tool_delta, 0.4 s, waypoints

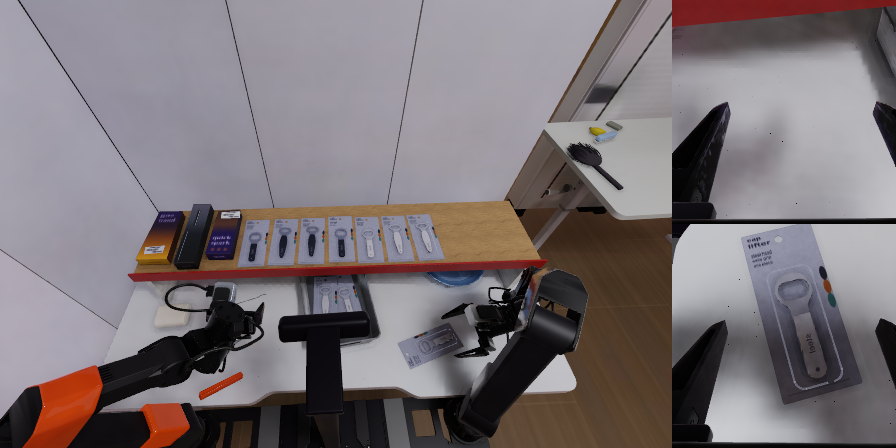R 282 777 283, -78 62 -7, -9 0 100, 92. L -236 701 333, 5 58 81, 100 0 -6, 92. Camera 840, -1 77 64, 100 1 0

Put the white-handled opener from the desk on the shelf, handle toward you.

R500499502501500500501 L500498500500500499501
